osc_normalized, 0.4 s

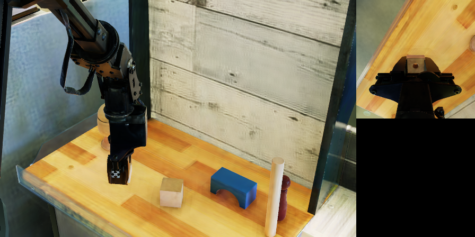R 295 164 49, -3 -2 -100, 78 63 -3, 30. Camera -85 -266 508, 63 54 -55, 65 -76 0

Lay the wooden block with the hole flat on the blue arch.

[0.191, -0.245, 0.102, -0.002, 0.009, -0.313, 1.00]
